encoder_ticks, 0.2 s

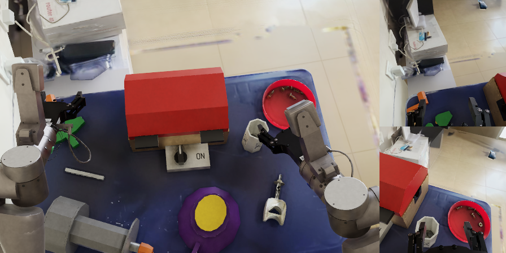R joints -12 20 -1 -124 5 51 10, 460 -216 143, 82 19 -54, 28 -96 9, 65. L joints -14 15 7 -104 -20 61 5, 577 228 155, 81 -12 -58, -14 -99 1, 70. Camera 153 12 988, 36 -5 -93, -14 -99 0
1912,2276,2031,632,2108,2627,2163,65,1887,2216,2131,866,1822,2743,2099,70

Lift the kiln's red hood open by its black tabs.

1877,2346,2011,647,2081,2519,2195,64,1887,2216,2131,866,1822,2743,2099,70
